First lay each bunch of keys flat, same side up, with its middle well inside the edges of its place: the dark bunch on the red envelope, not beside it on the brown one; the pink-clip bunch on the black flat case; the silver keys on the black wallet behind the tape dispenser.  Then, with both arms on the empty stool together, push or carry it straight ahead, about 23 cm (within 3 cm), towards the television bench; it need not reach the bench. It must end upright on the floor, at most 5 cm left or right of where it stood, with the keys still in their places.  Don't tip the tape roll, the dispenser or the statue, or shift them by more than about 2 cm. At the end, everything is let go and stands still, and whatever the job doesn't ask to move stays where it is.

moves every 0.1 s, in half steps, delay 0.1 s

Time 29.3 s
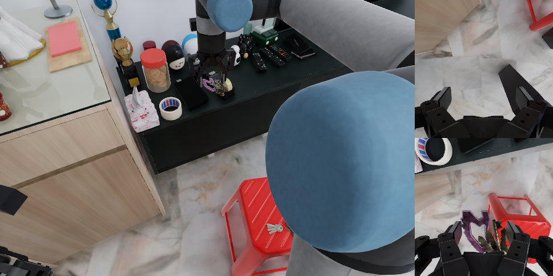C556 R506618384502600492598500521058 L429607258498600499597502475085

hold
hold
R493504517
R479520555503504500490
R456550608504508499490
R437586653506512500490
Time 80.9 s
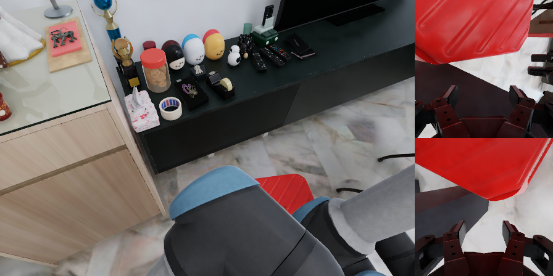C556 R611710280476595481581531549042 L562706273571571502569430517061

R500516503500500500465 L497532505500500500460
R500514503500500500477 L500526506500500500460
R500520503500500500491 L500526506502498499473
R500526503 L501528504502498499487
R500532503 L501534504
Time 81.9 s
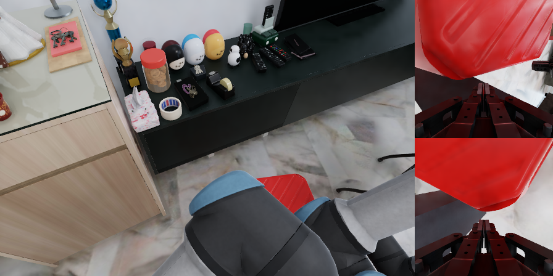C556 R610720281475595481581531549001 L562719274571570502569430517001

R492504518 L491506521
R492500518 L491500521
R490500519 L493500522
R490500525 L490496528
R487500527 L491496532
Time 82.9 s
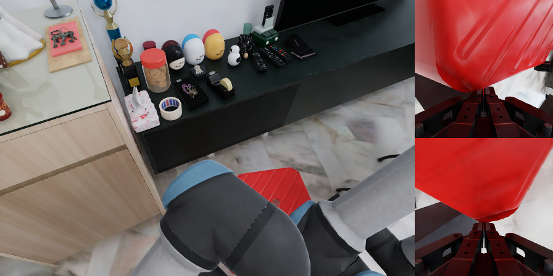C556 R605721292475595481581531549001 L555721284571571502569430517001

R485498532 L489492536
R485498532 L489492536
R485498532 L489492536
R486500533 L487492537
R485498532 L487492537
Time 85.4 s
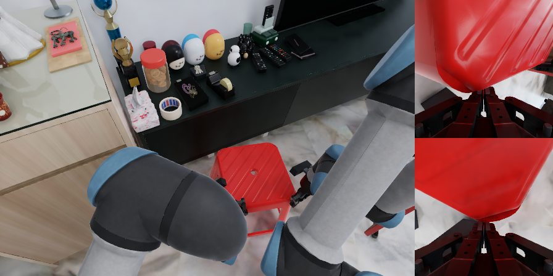C556 R587722325476595481581531549001 L538722317571571502569430517001

R482498531 L487490537
R482500529 L487490537
R484500527 L489490533
R489500520 L491490526
R489500518 L493492525
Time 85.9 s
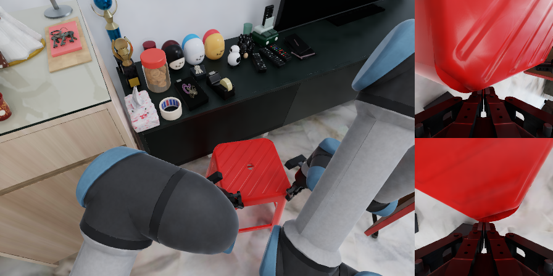C556 R584721331476595481581531549001 L535721323571571502569430517001

R489500515 L493492525
R489500515 L494492524
R492500512 L494494518
R494500511 L495494515
R497498503 L499492508
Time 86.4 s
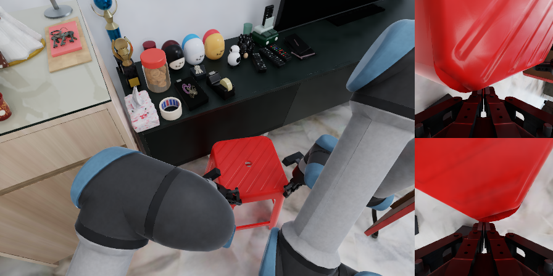C556 R583721334476595481581531549001 L534721326571570502569430517001

R500496494 L503490500
R502494490 L506488498
R505494493 L506488498
R503494495 L504488499
R505484493 L506478498
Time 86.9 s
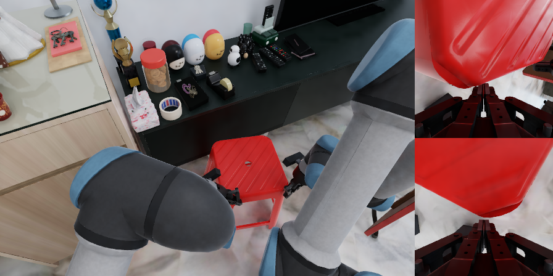C556 R583721333475595481581531549001 L534721325571570502569430517001

R505474493 L506468498
R505468493 L507462496
R503480497 L506474500
R502490499 L504484502
L504492505
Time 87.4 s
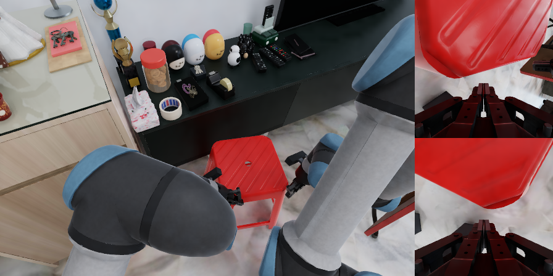C556 R584717332475595481581531549001 L535716324571570502569430517001

L503492503
L504492505
L504492505
L502492506
L502492506
L502492506
L502492506
L502492506
L501494504
L503496503
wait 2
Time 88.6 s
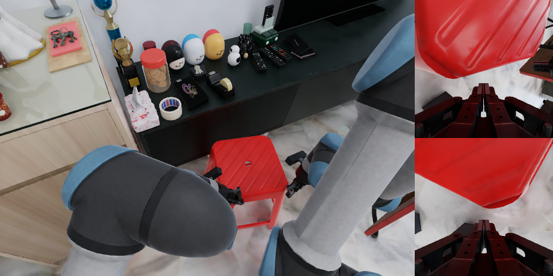C556 R584716332476595481581531549001 L535715324571570502569430517001

hold
R500488497500500500540 L502486499500500500540
R503476495500500500540 L502476496500500500540
R505468493500500500540 L503466495500502500540
R503468495500500500540 L503468492500502500540
R503468495500500500540 L503468492498500501540
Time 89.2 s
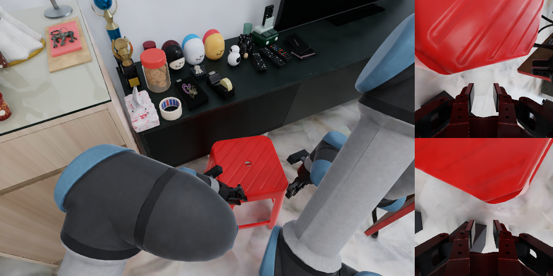C556 R584712331476595481581531549031 L535711324571570502569430516033

R503468495500500500540 L502470490498500501540
R505468493500500500536 L503470492498500501534
R503468495500500500525 L502468490500500500522
R502480496500500500513 L503480492500500500510
R502492499 L500492494
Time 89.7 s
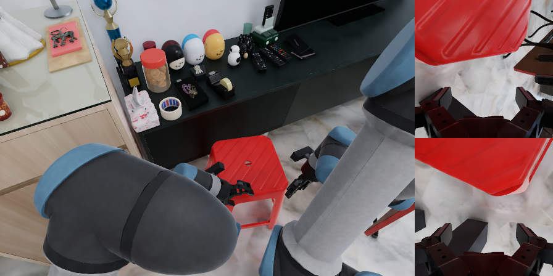C556 R585705330476595481581531549084 L536704323571571502569430517084

L500502497
hold
hold
hold
hold
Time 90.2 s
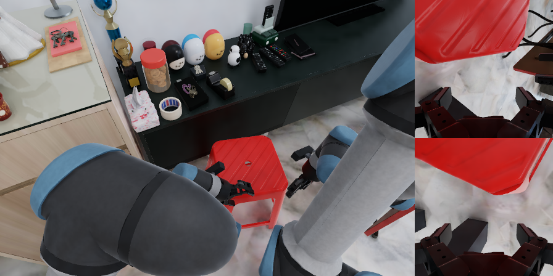C556 R585705329476595481581531549085 L536703323571571502569430517084

hold
hold
hold
hold
hold
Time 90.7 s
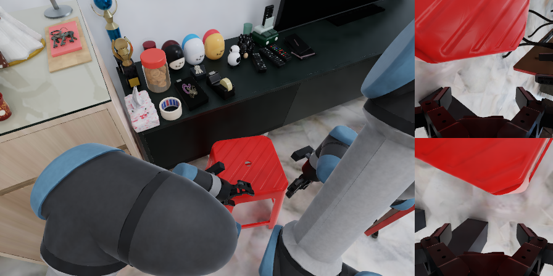C556 R585705329476595481581531549085 L536703323571571502569430517084

hold
hold
hold
hold
hold
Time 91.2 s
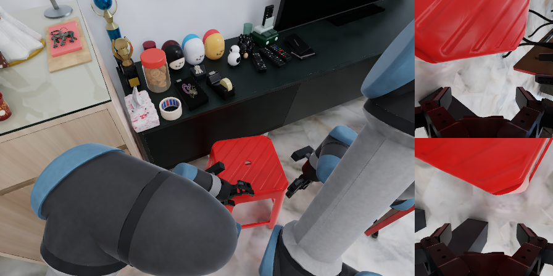C556 R585705329475595481581531549085 L536703323571571502569430517084

done
